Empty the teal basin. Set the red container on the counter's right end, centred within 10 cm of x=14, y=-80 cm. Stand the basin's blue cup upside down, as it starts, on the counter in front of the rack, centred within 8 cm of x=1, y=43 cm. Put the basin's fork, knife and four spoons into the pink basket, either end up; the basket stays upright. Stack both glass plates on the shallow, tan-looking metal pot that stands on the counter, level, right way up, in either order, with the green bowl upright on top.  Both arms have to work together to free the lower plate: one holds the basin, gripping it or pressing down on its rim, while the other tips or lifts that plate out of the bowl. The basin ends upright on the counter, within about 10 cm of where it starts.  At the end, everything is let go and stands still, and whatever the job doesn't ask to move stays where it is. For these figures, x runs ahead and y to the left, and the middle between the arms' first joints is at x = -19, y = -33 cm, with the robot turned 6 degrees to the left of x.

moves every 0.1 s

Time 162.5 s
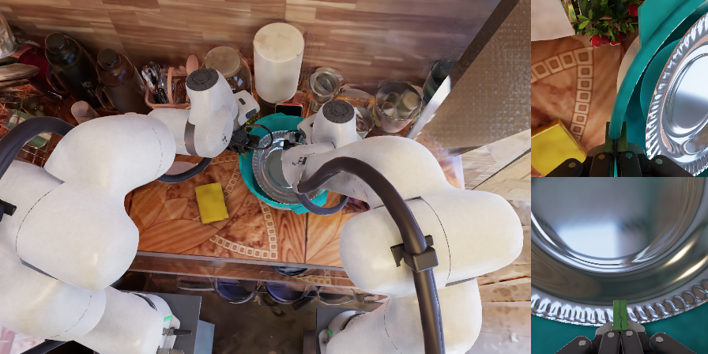C568 R540770363500600500513500599000e552624280 L486754370519598498597481486005e433622284

R497517491499497498500
R498515493500497498500
R499513494
R500512495
R501511495
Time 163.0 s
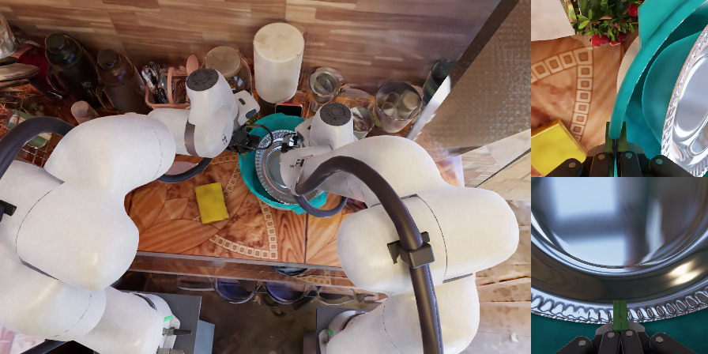C568 R539772362501600499512501599000e552624281 L486754370519598498597481486006e433622284

R501509495
R502508496
R502508496
R502508496
R502508496
R502508496
R502508496
R502508496
R502508496
R502508496
R502508496
R500510496
R499511495
R498513495
R496514495
R496514495
R496514495
R496514495
R496514495
R496514495
R496514495
R496514495
R496514495
R496514495
R496514495
R496514495
R496514495
R496514495
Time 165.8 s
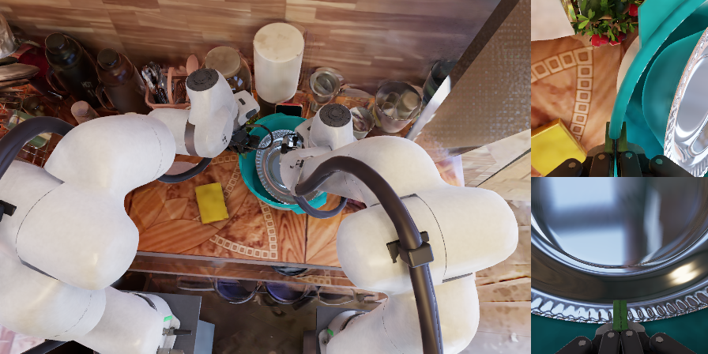C568 R539772362501600500512500599000e552624281 L486754370519598498597480486006e433622284

R497512495 L500500500500500500514
R498510496 L500500500500500500508
R499509496 L498491501500500500508
R500507497 L499478506
R500507497 L498466509500499494512
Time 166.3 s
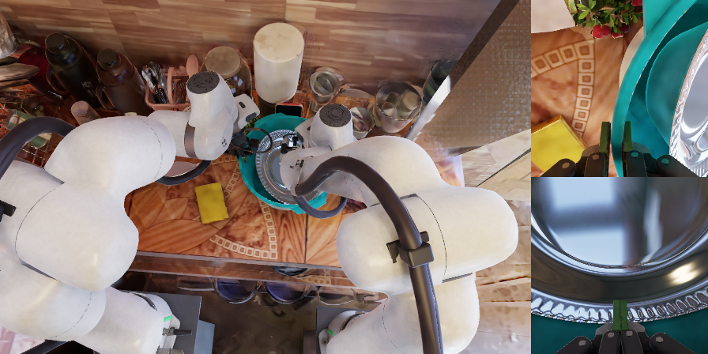C568 R539772362501600500512500599000e552624281 L485755368518598497597481485015e433622283

R500507497 L497458509499499489512
R500507497 L505460508498498482509
R500507497 L515464505497498478500
R500507497 L525475502497499477500
R500507497 L532484500497499478500
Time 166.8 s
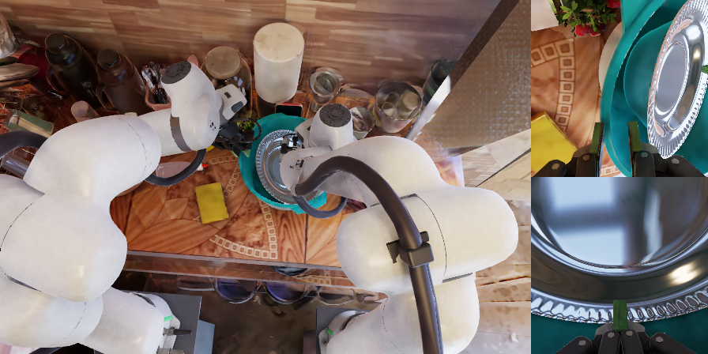C568 R539772362501600500512500599000e552624281 L487746368537593493592463487026e430621279

R500507497 L526488502498499484500
R500507497 L523493504499499487500
R500507497 L522497504499499489500
R500507497 L522500505499498491500
R500507497 L520502506500498493500
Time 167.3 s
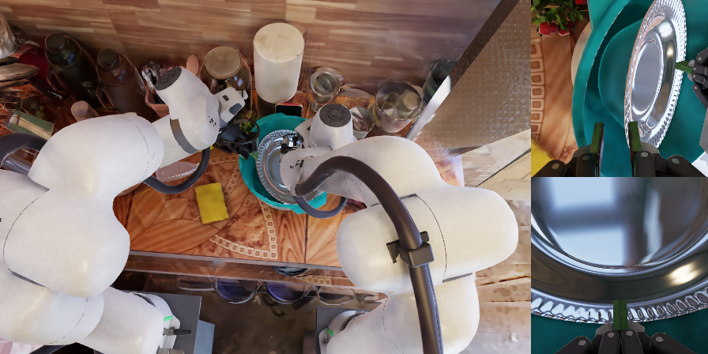C568 R539772362501600500512500599000e552624281 L492747366547588491587452487026e431621281

R500507497 L517499508501498495500
R500507497 L516499510502498496500
R500507497 L516498512502498496500
R500507497 L516499513502497496500
R500507497 L516500513502497496500
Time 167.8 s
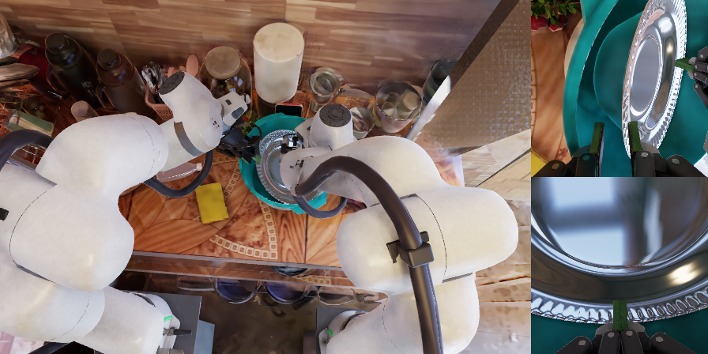C568 R539772362501600500512500599000e552624281 L494750364548587489586451487026e432622283

R500507497 L517500514503497497500
R500507497 L517501514503497497500
R500507497 L515499514503497497500
R500507497 L513498514503497497500
R500507497 L512496515503497497474
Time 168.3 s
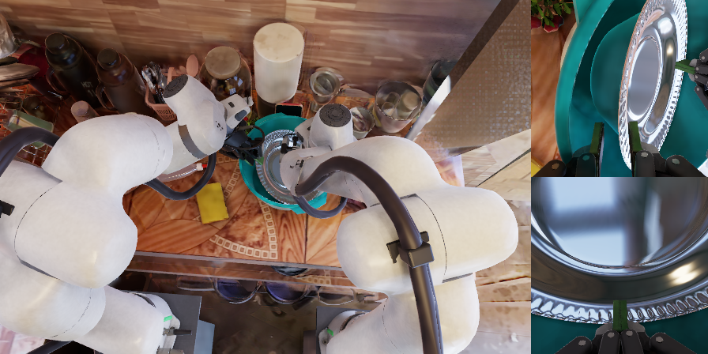C568 R539772362501600500512500599000e552624281 L496752364548587490586451487024e432622284

R500507497 L511495515502497497474
R500507497 L510495515502497497477
R501508496 L507497515502497498487
R501508497 L505498514502497498491
R501508497 L505498514502498498491
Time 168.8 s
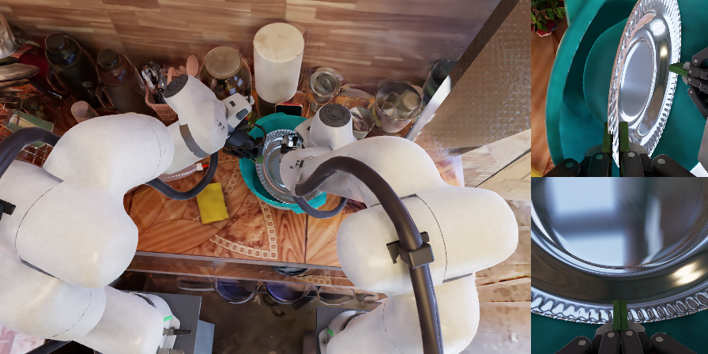C568 R539772362501600500511500599000e552624281 L498751365550586491585449488009e433622284

R501507497 L504498513502498499491
R501507497 L503499510
R501507496 L503500507
R501507496 L503500506
R501507496 L503499505
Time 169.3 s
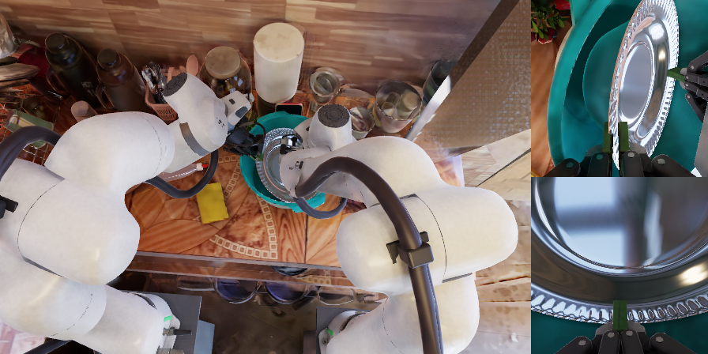C568 R539772362501600500510500600000e551624281 L498751367551586491585449488008e433622285

R501507496 L503499505
R502507496 L503499505
R502507496 L503499505
R502507496 L503499505
R502507496 L503499505
R502507496 L503499505
R502507496 L503499505
R502507496 L503499505
R502507496 L503499505
R502507496 L503499505
R502507496 L503499505
R502507496 L503499505
R502507496 L503499505
R502507496 L503499505
R502507496 L503499505
R504500496499502499500 L503499505
R506492495499503499500 L503499505
R508484494499504499500 L503499505
R509475494499505499500 L503499504
R510461493499506500532 L502500504
R508446495499507501532 L502500502
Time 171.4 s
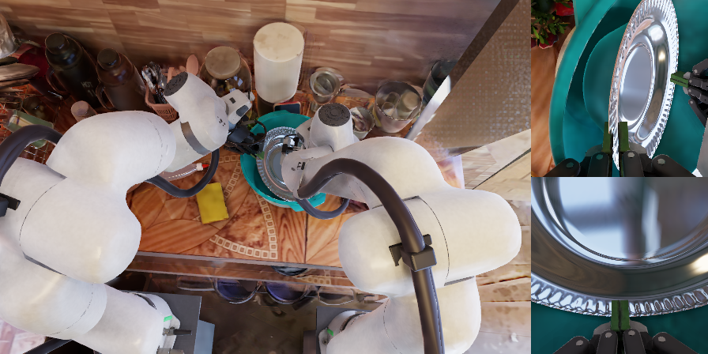C568 R541770361503600498512501599008e553624279 L498751368551586492585449488008e433623285

R505445497501506501528
R504448496501513502518
R504456494501520503508
R505463492501525503500
R505467490501528503500
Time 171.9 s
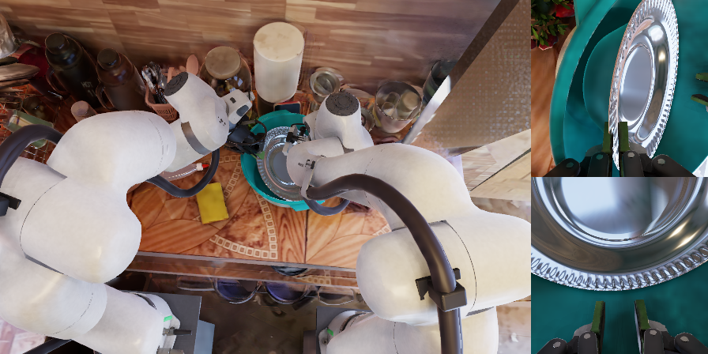C568 R542760360502600498530502595031e557621271 L498751368551586493585449488008e433623286

R505468490501529503500
R505468489501530503500
R506467490501531504500
R506467489501531504500
R505467489501531504500
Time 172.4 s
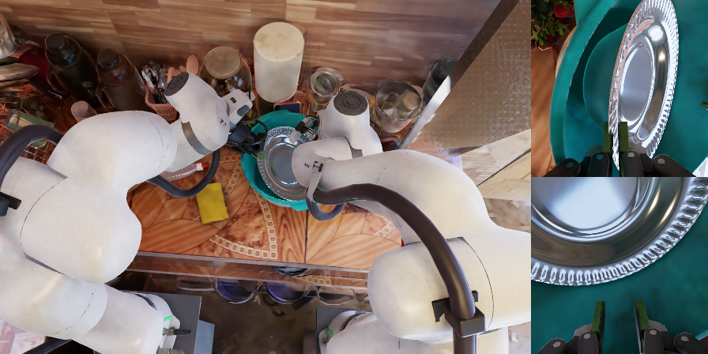C568 R543756357500600497558502581031e559619266 L499751368551586493585449488008e433623286

R504467489501531505500
R503468489501531505500
R502468488501531505500
R503469486500531505500
R504469485500531505500 L498500499
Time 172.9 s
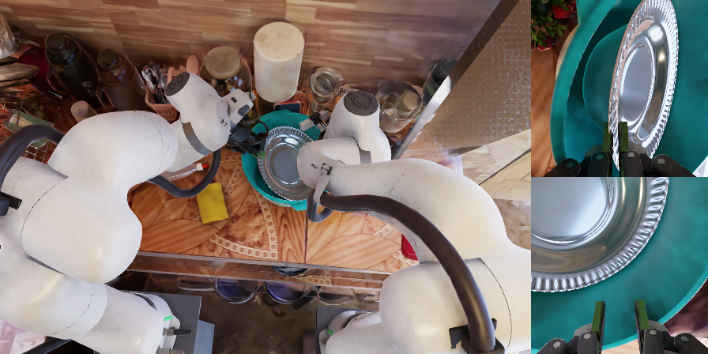C568 R544751355496600499585504553031e562618260 L499751368551586493585449488008e434623286

R506470484499531505500 L498500498
R507470483499531505500 L498500498
R507475484499531505500 L497500497
R507479486500531504500 L497500497
R504483489500531504500 L497500497
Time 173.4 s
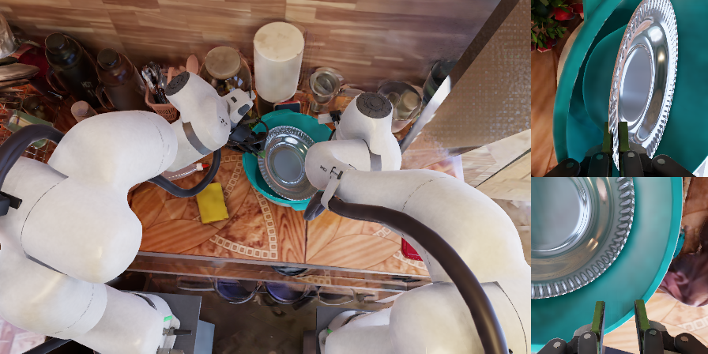C568 R547748352494600499598506520031e564618254 L499751369551586493585449489008e434623286

R502485492501531504500 L497500497
R501486495501531505500 L497500497
R501487497502531505500 L497500497
R502488499503531504500 L498500497
R502488500503531504500 L498500497
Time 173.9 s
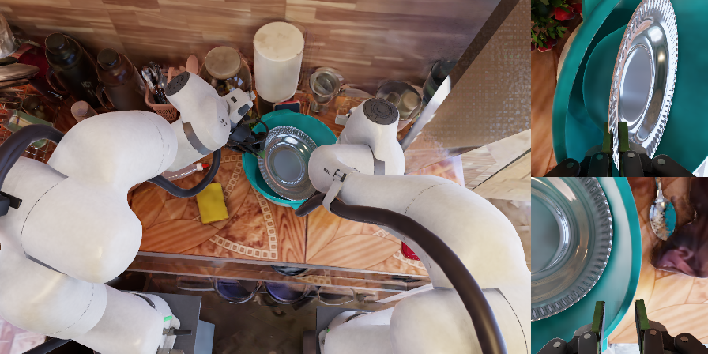C568 R548749350491600500598508484031e564618252 L499751369551586493585449489008e434623286

R501488500503528504500 L498500497
R501488500503526504500 L498500497
R500496501503519503500 L498500497
R498505502503514503500 L498500497
R497511503503509502500 L498500497
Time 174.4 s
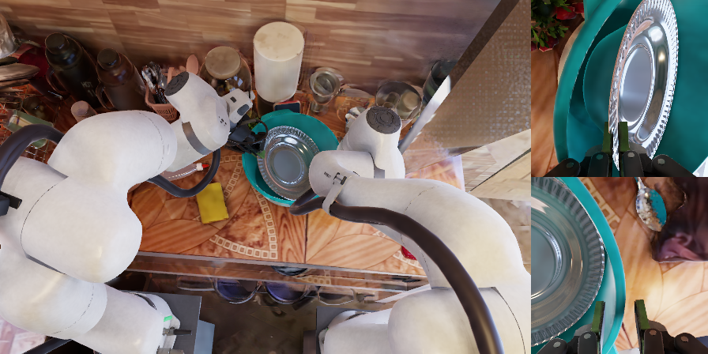C568 R548752349490599502592510462031e563618253 L499751369551586493585449489008e434623286

R496515504503506502500 L499500497
R497509506502504502500 L499500497
R497501507502503502500 L500499497
R497493508502503502500 L500499497
R497489508503502502500 L501499498
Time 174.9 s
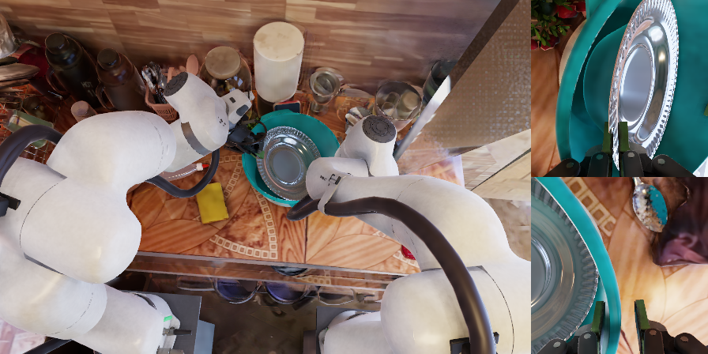C568 R548758348490600503591510459031e562618257 L498751368551586493585449488008e433623285

R497487508503502502468 L501499498
R497487508503502502468 L501499499
R497488506502502502472
R499490503501501501483
R501493500501501501491
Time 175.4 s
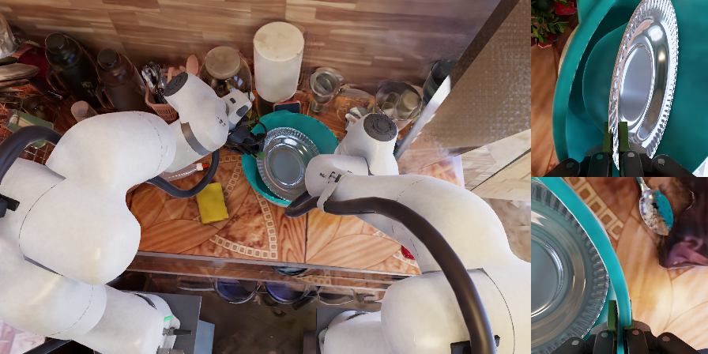C568 R547756351489599505590512458009e562618257 L498751368551586493585449488008e433623285

R501495499500500500491
R502496498500500500492
R502498497
R502499497 L500502501
R502500496 L500502501
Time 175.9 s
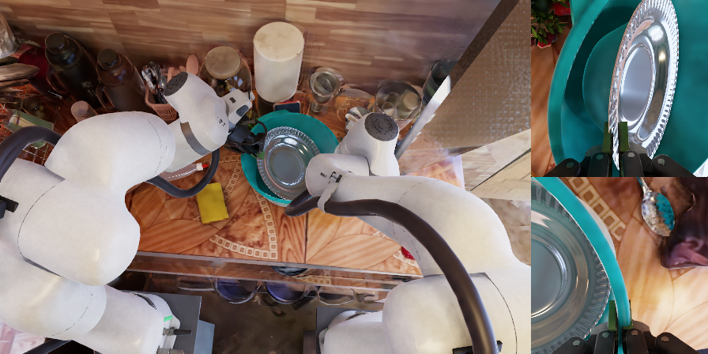C568 R547755351488599506590513458007e562618256 L499750368551586493585448488008e433622285

R502500497 L500502501
R502500497 L500502501
R502501497 L500502502
R501501498 L500499502499499497492
R501501498 L500496502499499494492
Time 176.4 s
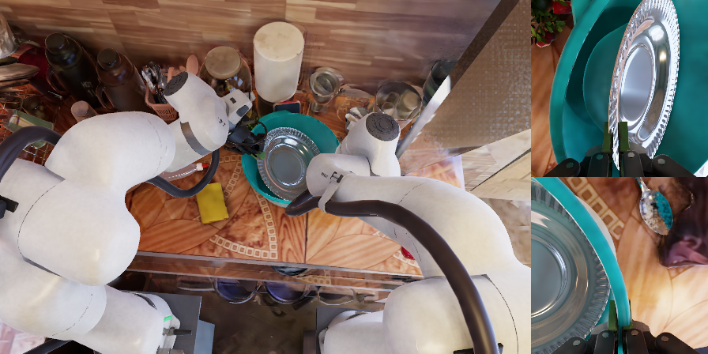C568 R547755351488599506590513458007e563618255 L499750367551586492585448488008e433622285

R501501498 L500492502498499491492
L502487502498499488492
R501502499 L503480503498499487492
R500502500 L504474503499499487492
R500503500 L504467504500499488492
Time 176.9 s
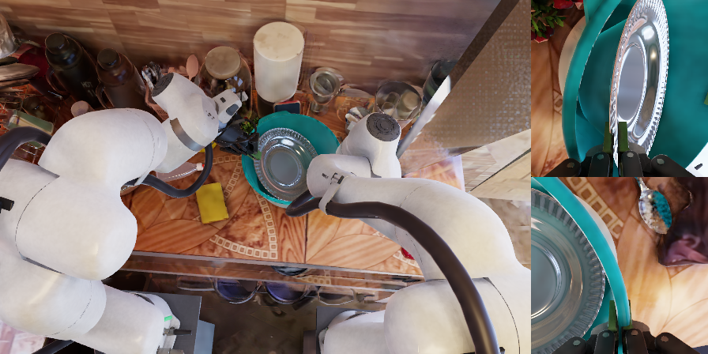C568 R547754350488599506590513458007e563618254 L496749367558581490580442489007e432623286

R500503500 L504460505500499489493
R500503500 L502449505501499490494
R500503500 L500440506501499490494
R500503500 L501447506501499492495
R500503500 L500443505501499492495
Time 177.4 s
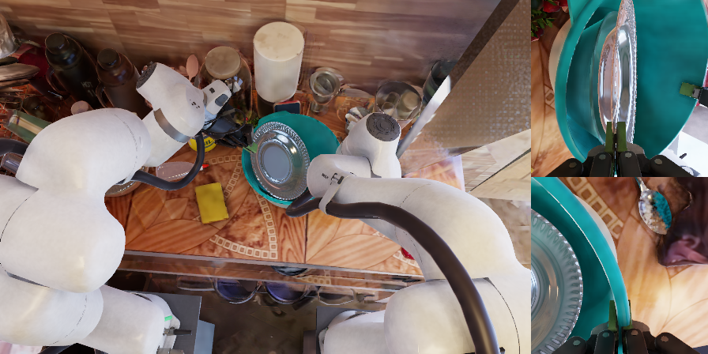C568 R547754350488599506590513458007e563618254 L494738368563577489576436489005e428621280

R500503500 L500440504500499493495
R500503500 L502444503500499493496
R500503500 L502444503500498494496
R500503500 L503447503500498494496
R500503500 L503451503499498494496
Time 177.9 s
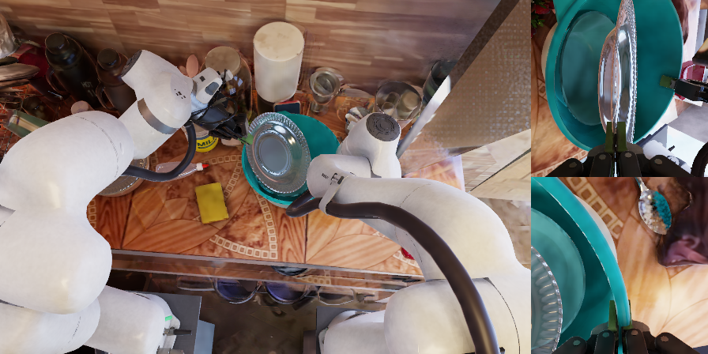C568 R548754350489599506590513458007e563618254 L492727368566575490574433489005e426619273

R500503500 L504454503499499494496
R500503500 L504459504499499495496
R500503500 L505462504500499495496
R500502500 L506464504500499495496
R500502500 L507465503500499495496
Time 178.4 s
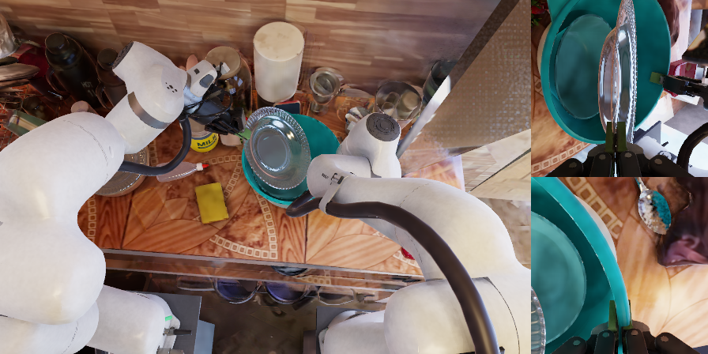C568 R548754350489599506590513458007e563618255 L490721368567574490573433489005e424618270

R500502500 L506465503500499495496
R499502500 L506465504500499495496
L506467504499499495496
L507470504499499495496
L507472503500499496496
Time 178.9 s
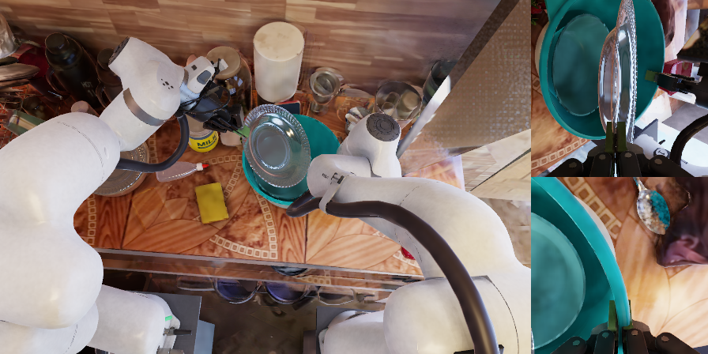C568 R548755350489599505590512458007e563618255 L490718368567573489573432490005e424618269

L508474503500499496496
L508474503500499496496
L508474503500499495496
L508477503500499496496
R498500501 L506484502500499496496
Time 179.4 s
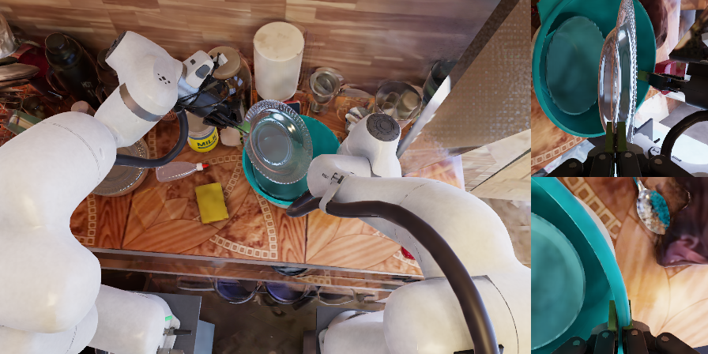C568 R548755350489599505590512458007e563618255 L490714369568572489572431489005e423618268

R498500501 L505492501
R498500501 L505498500
R498500501 L504502500
R498500501 L503503500
R498500501 L502504500
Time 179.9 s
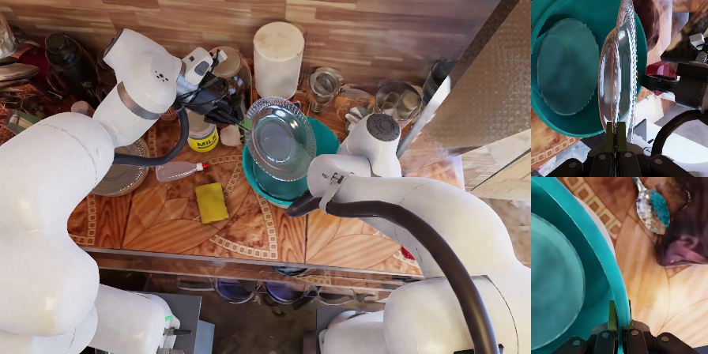C568 R548755350489599505590512458007e563618255 L492710369570570490570429490005e423618267

R498500501 L501504500
R498500501 L500504501
R498500501 L499504501
R498500501 L499502501
R498500501
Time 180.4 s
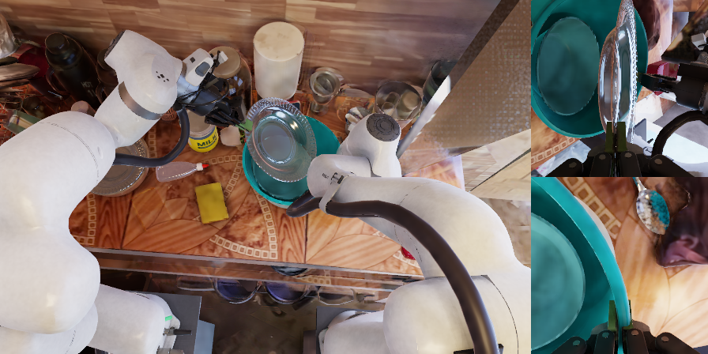C568 R548755350489599505590512458007e563618255 L492711369570570489570429491005e423618268

R498500501
R498500501
R498500501 L494500499501504500496
R498500501 L488499497501508500496
R498500501 L477499493500515500496
